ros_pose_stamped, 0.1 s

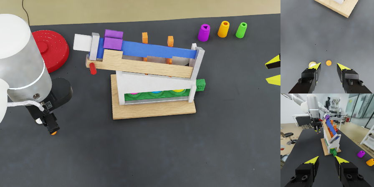R 592 -274 225, 18 77 -61, 97 -23 0, 38. L 581 290 53, 0 0 -100, -85 -52 0, 42. Camera 182 68 842, 52 -3 -85, -7 -100 0
right_pose: {position: {x: 0.5919, y: -0.2738, z: 0.2254}, orientation: {x: -0.703, y: -0.555, z: -0.347, w: 0.276}}
right_gripper: {position: 0.0383}
left_pose: {position: {x: 0.5806, y: 0.2904, z: 0.0529}, orientation: {x: 0.873, y: -0.488, z: 0.002, w: 0.000}}
left_gripper: {position: 0.0421}

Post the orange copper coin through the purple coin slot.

right_pose: {position: {x: 0.5919, y: -0.2736, z: 0.2257}, orientation: {x: -0.703, y: -0.556, z: -0.347, w: 0.276}}
right_gripper: {position: 0.0384}
left_pose: {position: {x: 0.5810, y: 0.2899, z: 0.0378}, orientation: {x: 0.872, y: -0.489, z: 0.002, w: 0.000}}
left_gripper: {position: 0.0413}
